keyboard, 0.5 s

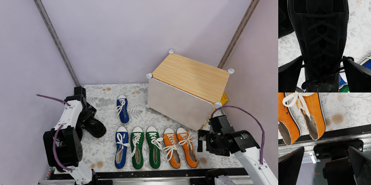R 341 724 246, 2 94 33, 99 4 -16, 86. L -324 763 447, -26 94 24, 58 -4 81, 77. Camera 894, 0 75 66, 100 0 0

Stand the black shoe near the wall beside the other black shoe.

L> d19 f15 s97 k1 e31 l1 x41
